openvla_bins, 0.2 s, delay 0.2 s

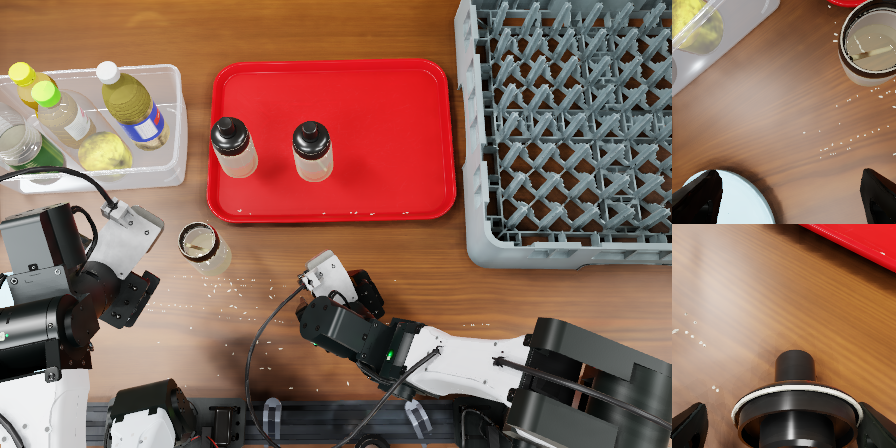R -16 103 873, -37 -33 87, 83 -54 15, 71. L -279 53 722, -9 -17 98, 84 51 17, 70. Camera 889, -2 -31 -95

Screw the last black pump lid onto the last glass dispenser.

128 128 128 128 128 128 38 159 109 120 108 181 115 130
